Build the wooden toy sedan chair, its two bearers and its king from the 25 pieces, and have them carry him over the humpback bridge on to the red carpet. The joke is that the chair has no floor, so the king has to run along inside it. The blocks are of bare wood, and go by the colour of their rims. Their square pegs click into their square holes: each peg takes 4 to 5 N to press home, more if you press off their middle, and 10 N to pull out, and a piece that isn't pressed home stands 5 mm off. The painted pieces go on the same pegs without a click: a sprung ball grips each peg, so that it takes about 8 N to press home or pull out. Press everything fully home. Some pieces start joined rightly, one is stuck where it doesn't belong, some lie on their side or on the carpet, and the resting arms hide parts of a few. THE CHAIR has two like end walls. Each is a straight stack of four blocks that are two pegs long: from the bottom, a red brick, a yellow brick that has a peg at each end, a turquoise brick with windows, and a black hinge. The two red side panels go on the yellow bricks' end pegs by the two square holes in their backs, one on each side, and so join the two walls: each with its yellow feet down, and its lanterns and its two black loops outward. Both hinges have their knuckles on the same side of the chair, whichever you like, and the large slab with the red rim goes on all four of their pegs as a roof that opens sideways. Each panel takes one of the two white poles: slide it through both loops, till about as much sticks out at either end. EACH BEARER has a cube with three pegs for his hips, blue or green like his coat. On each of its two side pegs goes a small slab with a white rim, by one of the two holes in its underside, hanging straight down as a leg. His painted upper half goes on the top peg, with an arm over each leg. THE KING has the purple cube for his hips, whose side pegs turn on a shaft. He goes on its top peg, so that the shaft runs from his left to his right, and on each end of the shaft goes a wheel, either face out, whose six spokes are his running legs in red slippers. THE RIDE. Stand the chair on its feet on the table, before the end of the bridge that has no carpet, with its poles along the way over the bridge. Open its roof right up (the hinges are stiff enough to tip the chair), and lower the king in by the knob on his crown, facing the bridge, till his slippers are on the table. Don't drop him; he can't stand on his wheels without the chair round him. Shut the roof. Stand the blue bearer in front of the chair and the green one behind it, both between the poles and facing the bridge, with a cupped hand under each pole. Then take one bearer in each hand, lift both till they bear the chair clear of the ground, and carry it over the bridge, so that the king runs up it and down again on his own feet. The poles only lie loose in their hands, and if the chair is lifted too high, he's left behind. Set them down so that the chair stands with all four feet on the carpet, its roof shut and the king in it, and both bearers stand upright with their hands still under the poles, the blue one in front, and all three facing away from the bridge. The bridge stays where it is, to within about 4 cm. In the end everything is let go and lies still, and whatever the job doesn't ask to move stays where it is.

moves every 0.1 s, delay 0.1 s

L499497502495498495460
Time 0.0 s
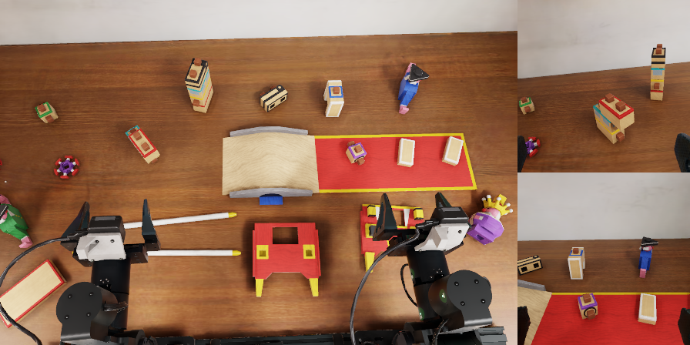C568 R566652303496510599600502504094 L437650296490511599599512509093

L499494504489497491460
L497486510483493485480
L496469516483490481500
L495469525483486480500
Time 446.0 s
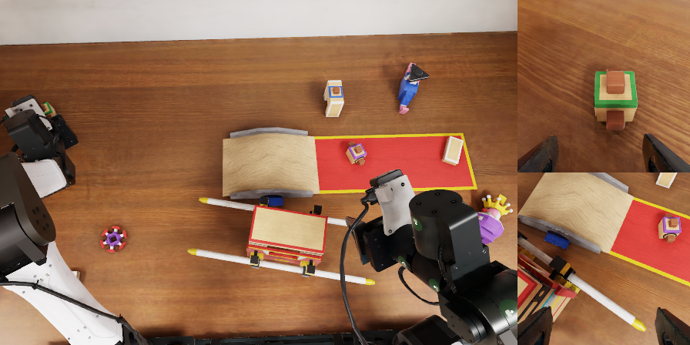C568 R544649294471574560591502542065 L373690356452552571583502555054

L503493510503501500500
L503497506501501500500
L503497506
L503497506
L504497506
L504497506
L504497506
L503497506
L504497506
L503497506
L503497506
L503497506
L503497506
L503497506
L503497506
L502497505
L501497505
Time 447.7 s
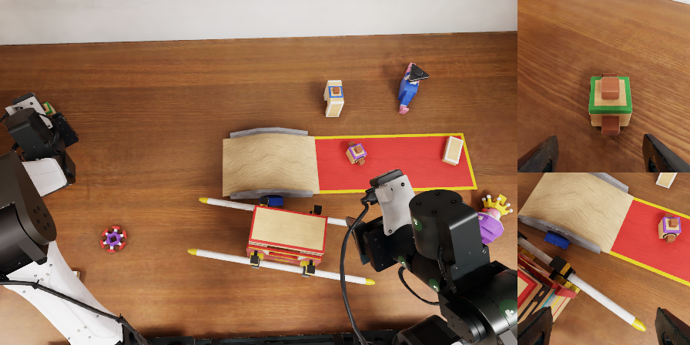C568 R544649294471574560591502542065 L373689357453551572584501555054

L500497503
L499497503
L499498503
L499498503
L499498502
L500499502
L500499502
L500499502
L500499502
L500499502
L499498502
L499499501
hold
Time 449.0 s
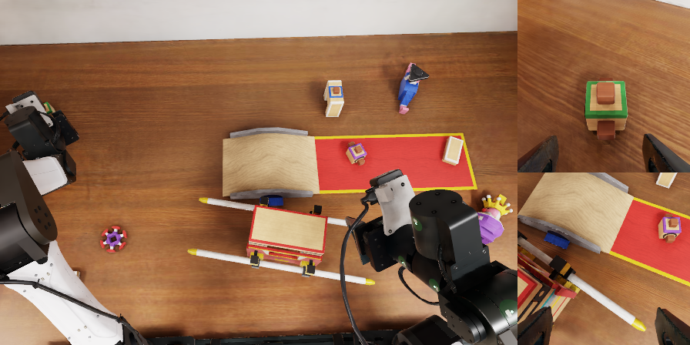C568 R544649294471574560591502542065 L374689357453550572584501554054

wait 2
L496504508
L494508515501501499500
L495509514
L495510511
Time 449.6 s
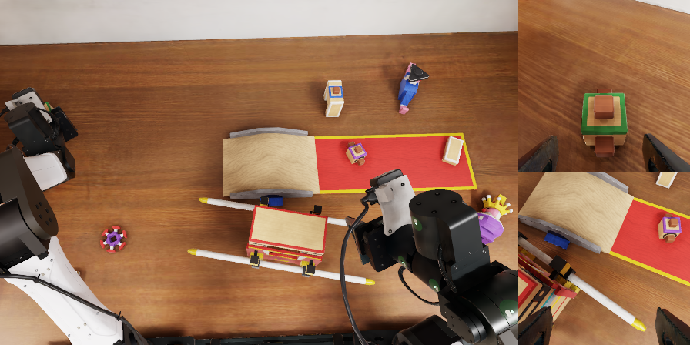C568 R544649294471574560591502542065 L372690361453549573584500554054

L495508510
L494506510
L495506507
L496505505
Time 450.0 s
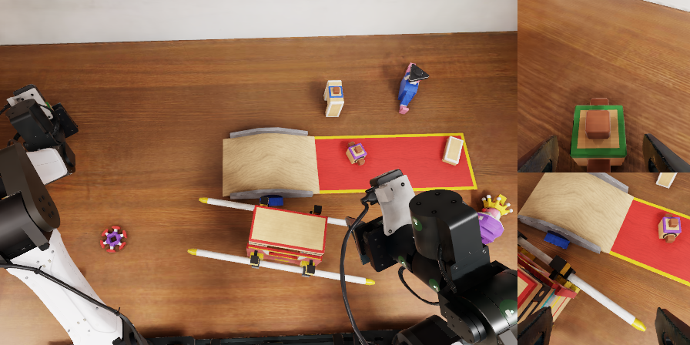C568 R544649294471574560591502542065 L370692365453549573584500554054

L496505505
L495505505
L496505503
L496505502
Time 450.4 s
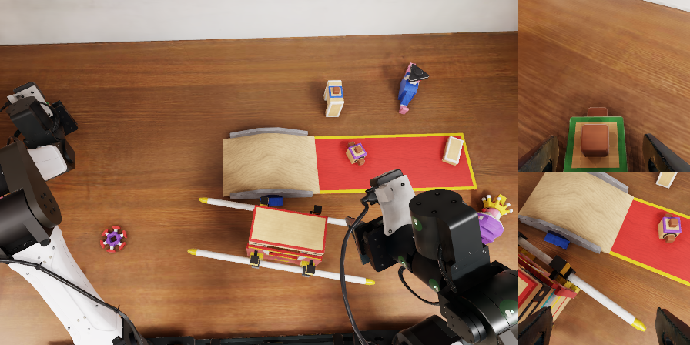C568 R544649294471574560591502542065 L369693367453549573584500554054

L496505502
L497503501
L498502500
L498502499
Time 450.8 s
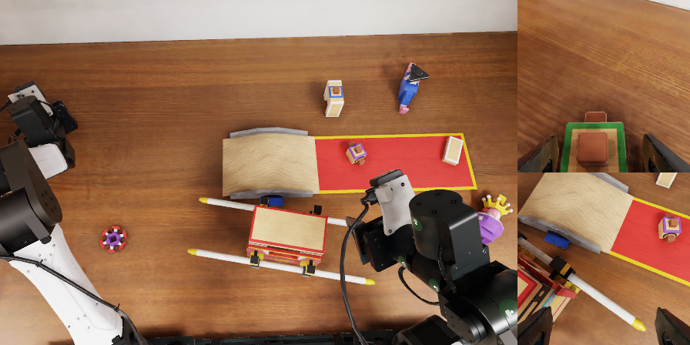C568 R544649294471574560591502542065 L369694368454549573584500553054

L498502499
L498502498
L498502498
L498502498
L498502498
L498502498
L498501499
hold
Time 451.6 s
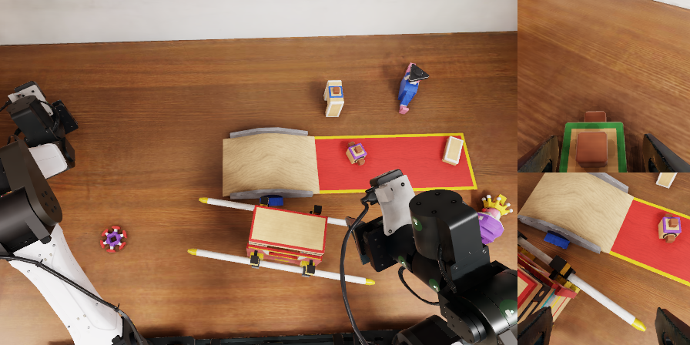C568 R544649294471574560591502542065 L369695368454550573585500553054

hold
L500501500500500500460
L500501499500500500460
L500501499500500500467
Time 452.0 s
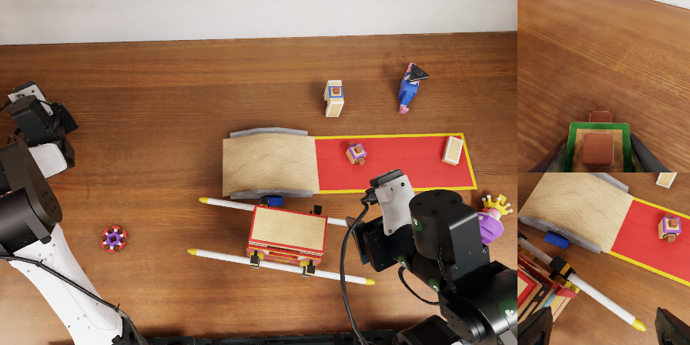C568 R544649294471574560591502542065 L369695368454550573585500553032

L500501499500500500469
L500500499500500500469
L500500499500500500469
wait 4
L500485500
L500469500
L499443502
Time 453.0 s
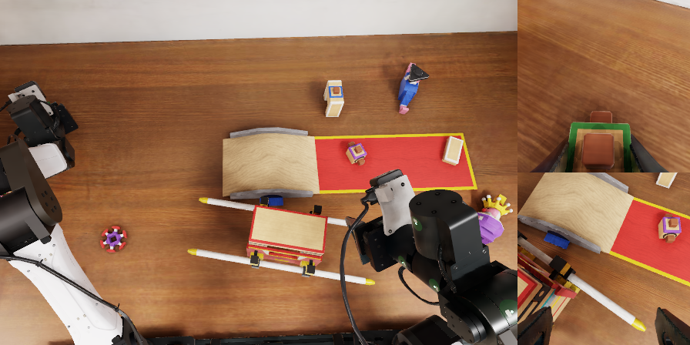C568 R544649294471574560591502542065 L369695368454551573585500553031

L497416505
L492392507506499503490
L488376506509499504490
L482385485506496500490
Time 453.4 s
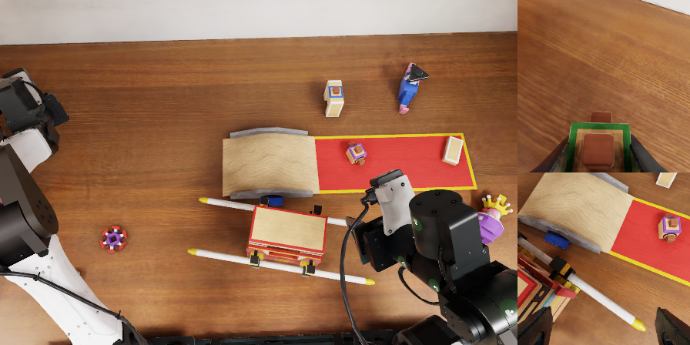C568 R544649294471574560591502542065 L370681367457559568585500553031

L477402463502493495490
L473426441499489491490
L474440431499487489490
L483453427499487487490
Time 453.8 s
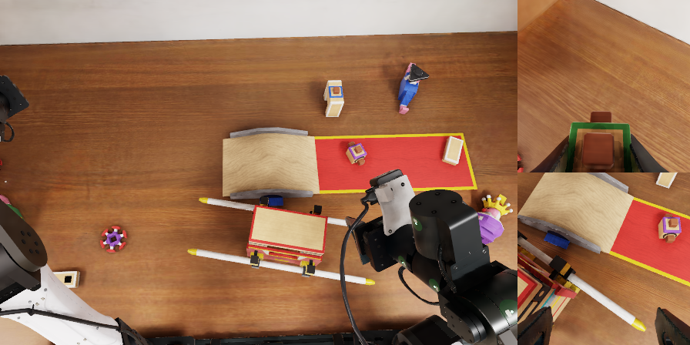C568 R544649294471574560591502542065 L364660353459569560580496559031

L490460426498487486490
L499469424498486484490
L505476423498486483490
L514483423498485482490
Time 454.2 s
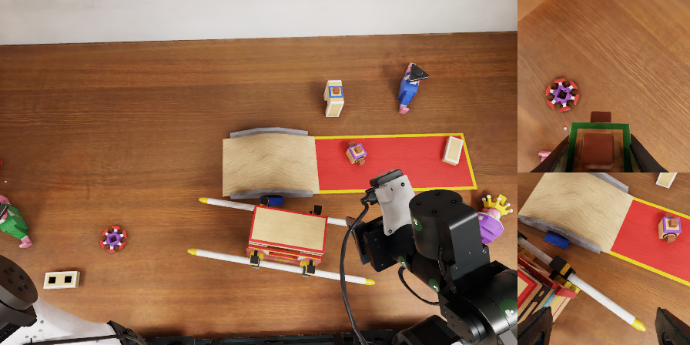C568 R544649294471574560591502542065 L361653327465581547568488572031

L521489422497484480490
L528493424496483478490
L532494427497482478490
L539496430497481477490
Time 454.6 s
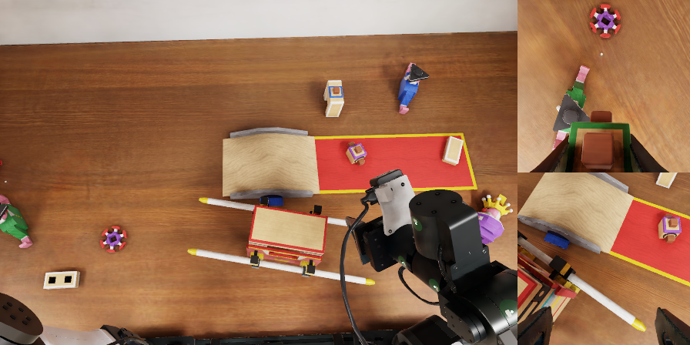C568 R544649294471574560591502542065 L368651300480592534549479585031

L544498433497480475490
L549501439496479473490
L550505445494478471490
L544518459491480469490
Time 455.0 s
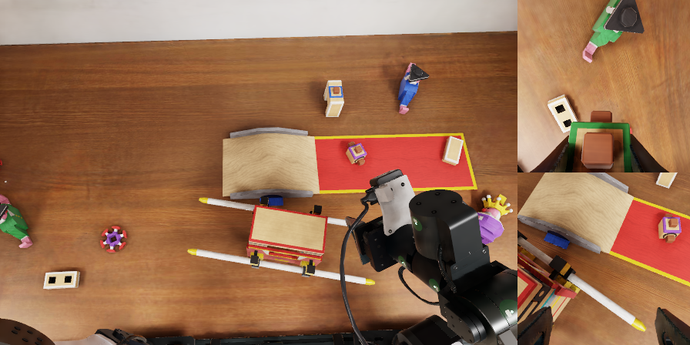C568 R544649294471574560591502542065 L382652277504597524521476595031

L535528470488482468490
L522546484485488470490
L512562492482493471490
L509560495485496478490
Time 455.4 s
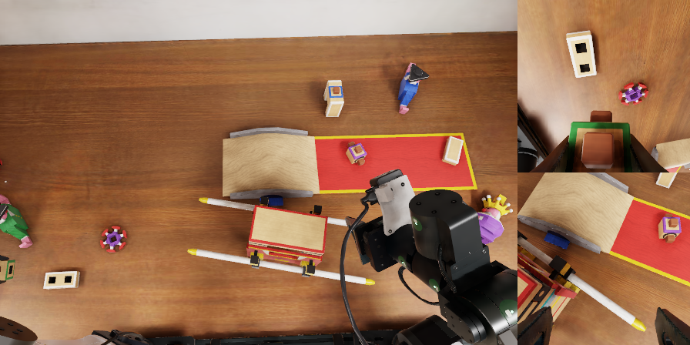C568 R544649294471574560591502542065 L391662269534593513499486599031

L508552495488498485490
L508534495492500493490
L508525494494501496490
L507516494496501498490
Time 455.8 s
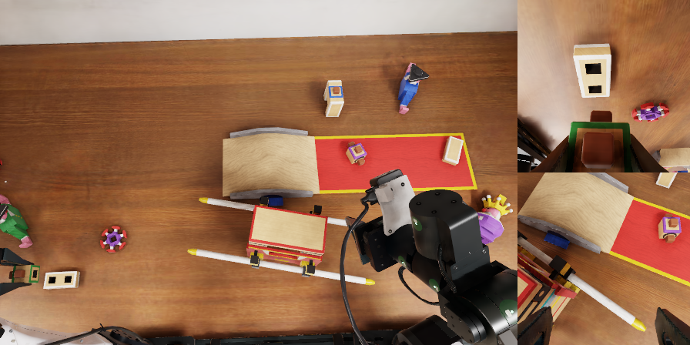C568 R544649294471574560591502542065 L392678269548587506494496600031

L507512494497501498490
L507508494497501498490
L507506494497501499490
L506505494497501499490
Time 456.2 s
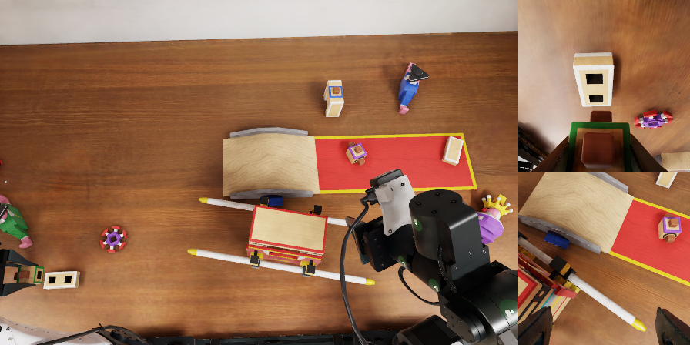C568 R544649294471574560591502542065 L392681268549587506494497600031

L506504494497501499490
L506504495497501499490
L506504495497501499490
L506504494497501499490
L506504494497501499490
L506504495497501499490
L506504495497501499490
L506504494497501499490
L506504494497501499490
L506504495497501499490
L507506495496501498490
L508509496495501497490
L508512496495501497490
L507513496496501498490
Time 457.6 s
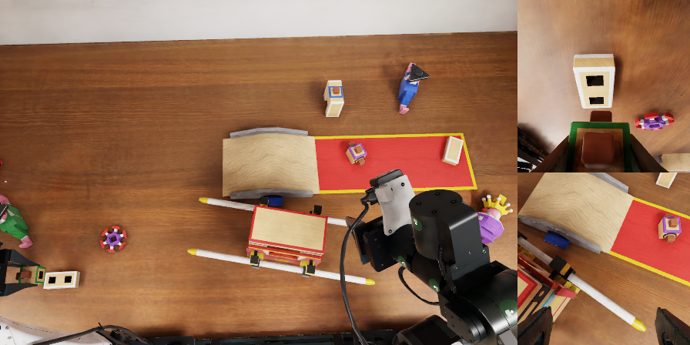C568 R544649294471574560591502542065 L392682269550587505494498600031

L506510495497501498490
L507509494497501498490
L507510494497502498490
L507510494497502499490
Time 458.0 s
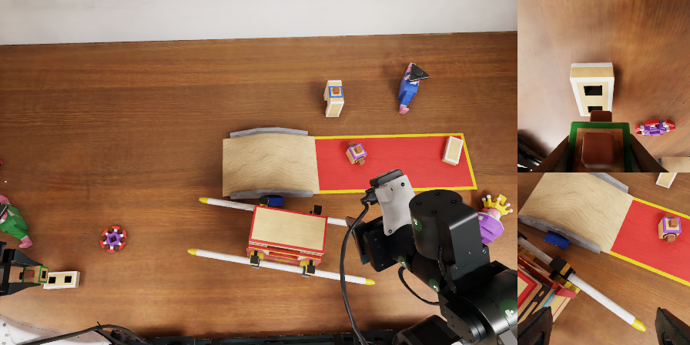C568 R544649294471574560591502542065 L392685269550586505493499600031

L507509494497502498490
L507508494497502498490
L507508495497501499490
L507506495497501499490
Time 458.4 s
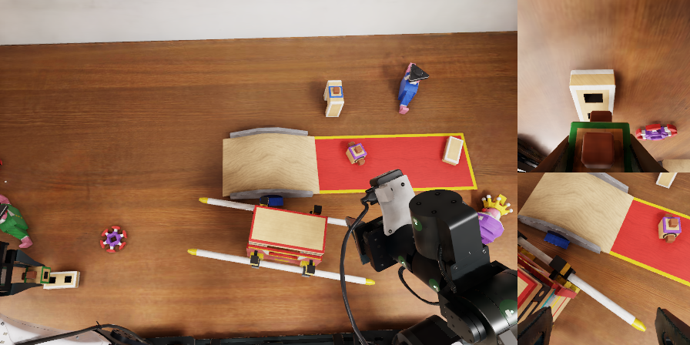C568 R544649294471574560591502542065 L392686269550586504493499600031

L507504494497501499490
L507504494497502499490
L507504494497502499490
L507504494497502499490
L507504495497502499490
L507504495497502499490
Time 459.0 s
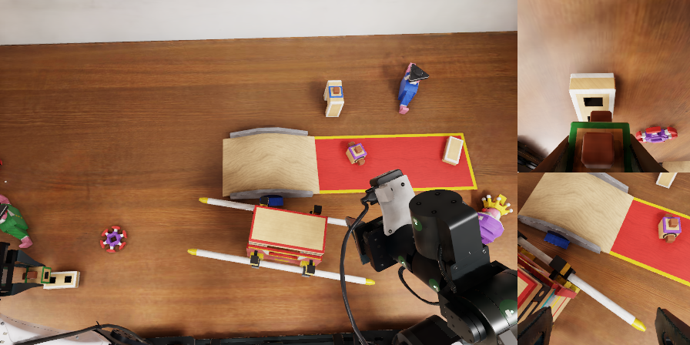C568 R544649294471574560591502542065 L392687269550586504494499600031

L505502496
L504502496
L504502496
L504502496
L504502496
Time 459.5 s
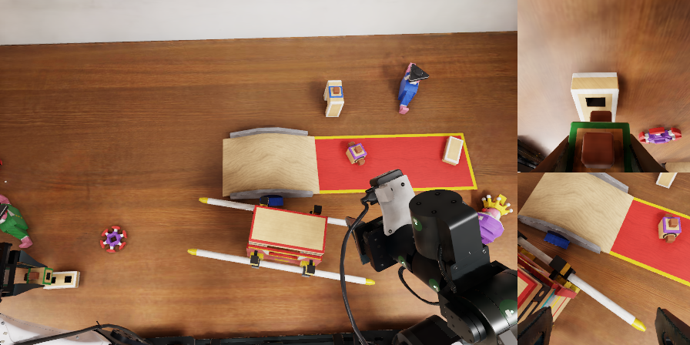C568 R544649294471574560591502542065 L393687268551586503494500600031

L503501497
L502500499
hold
hold
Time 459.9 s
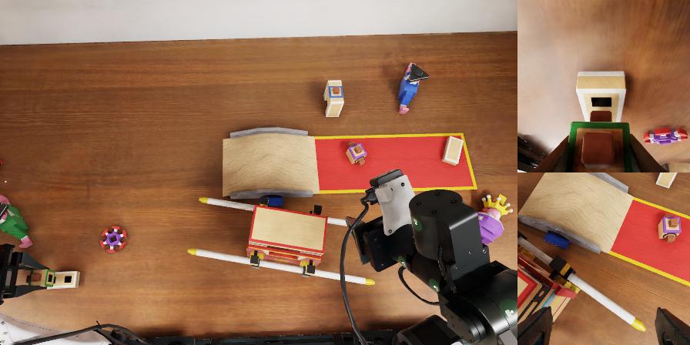C568 R544649294471574560591502542065 L394688268551586501495501600031

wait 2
L500501500501499500490
L499503500
L499503500
L500503500
L500502500
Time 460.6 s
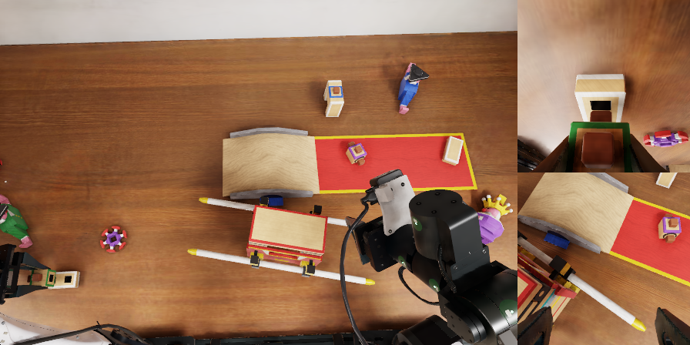C568 R544649294471574560591502542065 L394689268551586501495501600031

hold
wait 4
L500501500501499497490
L499502500501499496490
L499501501501499497490
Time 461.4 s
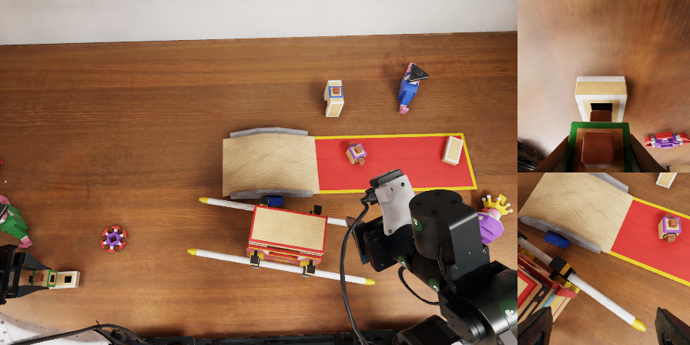C568 R544649294471574560591502542065 L394690268552585501495502600031

L497499501
L496498501
L496498501
L496498501
L496498501
L496498501
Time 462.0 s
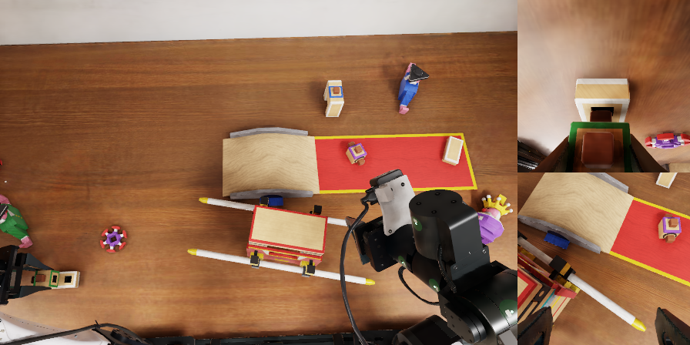C568 R544649294471574560591502542065 L395690267554584501494502600031

L496498501
L497498501
L498498501
L499498501
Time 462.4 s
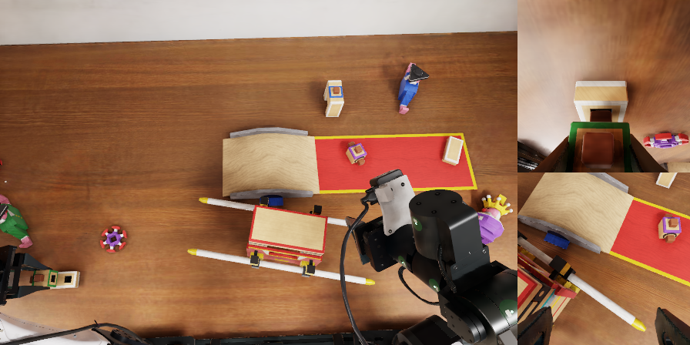C568 R544649294471574560591502542065 L394690268554584502494501600031

L499498501
L499498501
L499498501
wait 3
L499500500
L500501500
hold
L500502500
L500503500
L500504500
L500504500
L500504500
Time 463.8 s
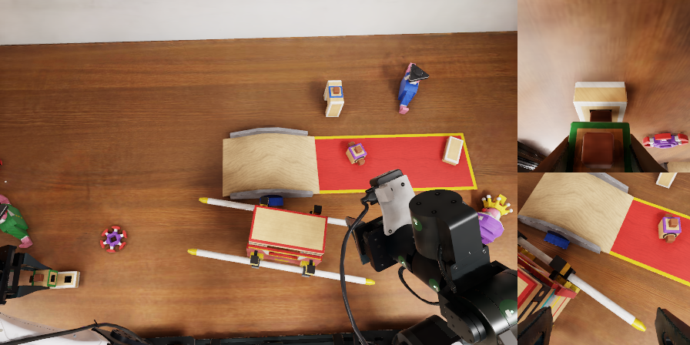C568 R544649294471574560591502542065 L394690268554584502494501600031

L500504500
L500504500
L500503500
L500503500
L500503500
L500503500
L500503500
L500503500
L501503500
L502502499
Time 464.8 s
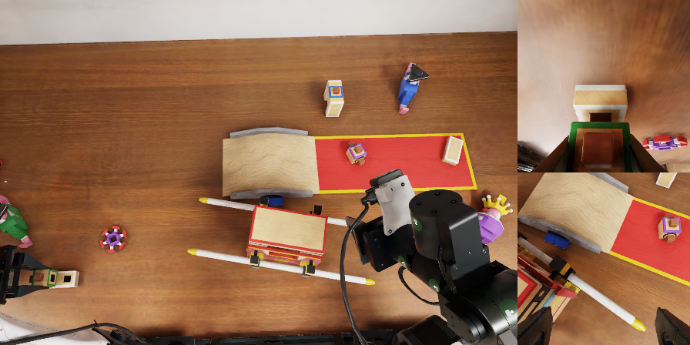C568 R544649294471574560591502542065 L393691268553585502494501600031

L502502499
L503501499
L503501499
L501506498499501501490
L500512497
L501513496
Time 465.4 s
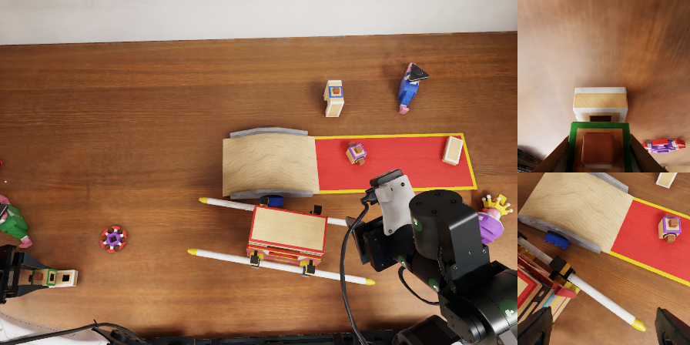C568 R544649294471574560591502542065 L392691268552585503494500600031

L504513494497502500490
L502515493496502500490
L501516492496503501490
L501515492496503501490
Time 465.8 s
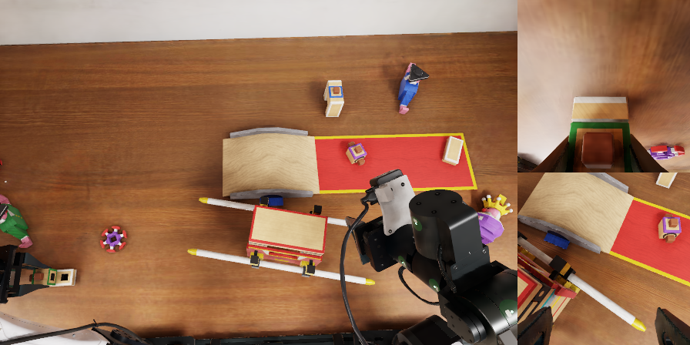C568 R544649294471574560591502542065 L392693269551586504494499600031

L502515492496502500490
L502515492496502500490
L504510493496502499490
L506505494497501498490
L506503495498501498490
L507502495498501498490
L506503495
L505503495
L505503495
L505503495
L505503495
L505503495
L505503495
L505503495
L505503496
L505503496
L506503496
L505503496
L505503496
L504502497
L503501498499500499490
L503501498499500499520
L503501498499500499520
L502501498499500499517
hold
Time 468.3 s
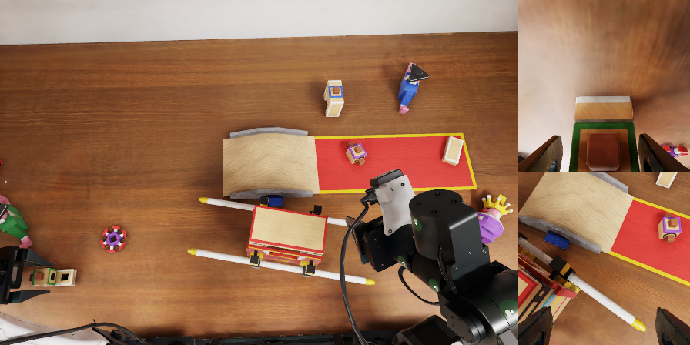C568 R544649294471574560591502542065 L393693268552585503494500600049

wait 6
R516500506500508500500 L492486500500500501500
R531500512500516500500 L484472501501500502500
R546500514500523500500 L476450503505501509535
R551500513499525500500 L472434506509501516535
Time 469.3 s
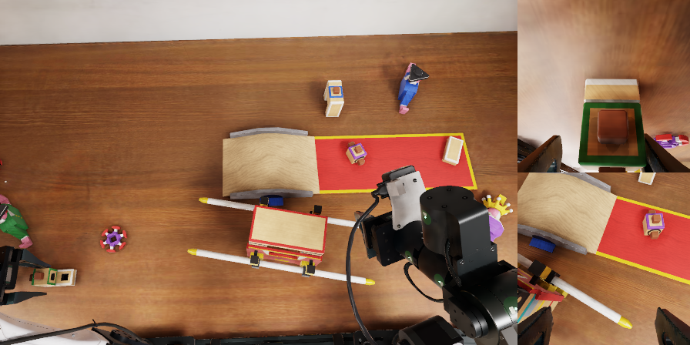C568 R550649296478574563595502532065 L392689267555584502494502600058

R544500508499522500500 L484424516514510521517
R534500504500517500500 L494420527517518526500
R522499502500511500500 L510433537517529523500
R515500501500507500500 L523447545516537519500
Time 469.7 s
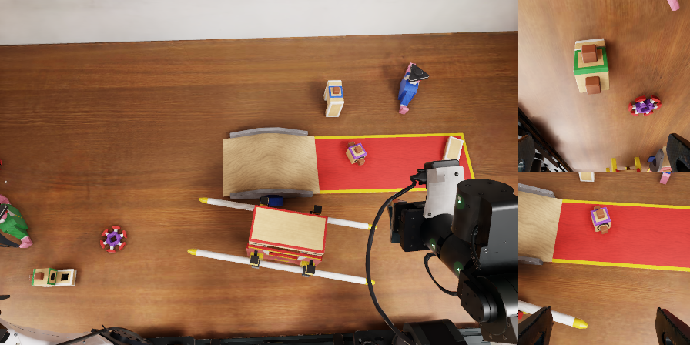C568 R564649299493575566600502509065 L388668271539592507505490599083

R508500500500504500500 L530461546513541515500
R505499500 L534467544512542513500
R503500500 L537470541512543512500
R503500500 L539471540512543512500
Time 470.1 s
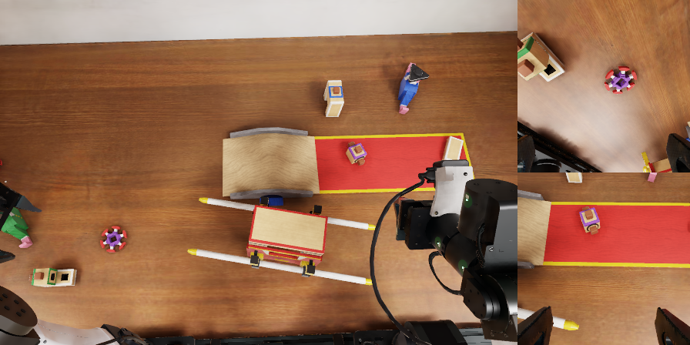C568 R566649299495575566600502505065 L398658287530595503547482586083

L543472537512543511500
L546473535512543510500
L549475531512543509500
L551475529512544508500
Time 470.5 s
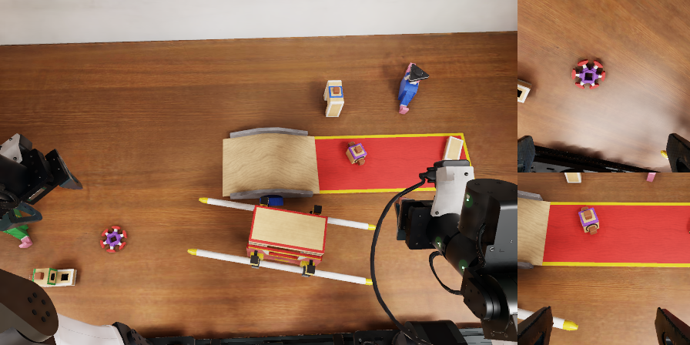C568 R566649299496575566600502505065 L413654300523597498582481554083

L554476525512544508500
L556476522512544507500
L559477517512544506500
L560477515512544505500
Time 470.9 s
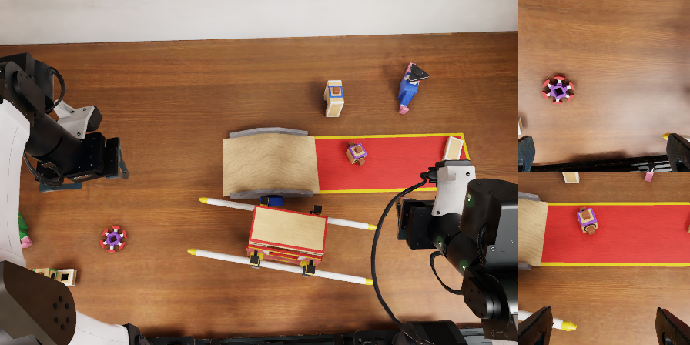C568 R567649299496575566600502504065 L432651308517599496598484508083

L562479510512544504500
L563480506511544504500
L564481501511544503500
L564482498511544502500
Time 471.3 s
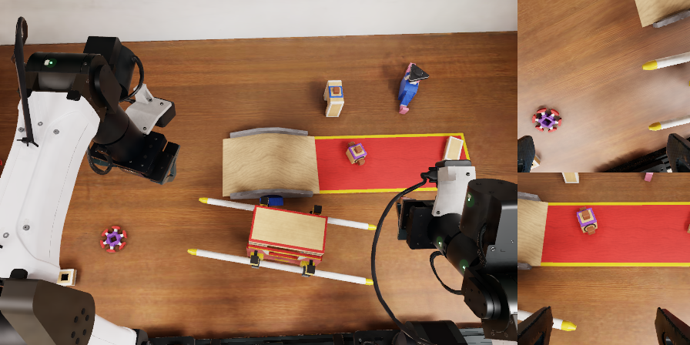C568 R567649299496575566600502504065 L454647311511599497591489461083

L565484493510544502500
L566485489510544502500
L566486484509544501500
L565487480509543501500
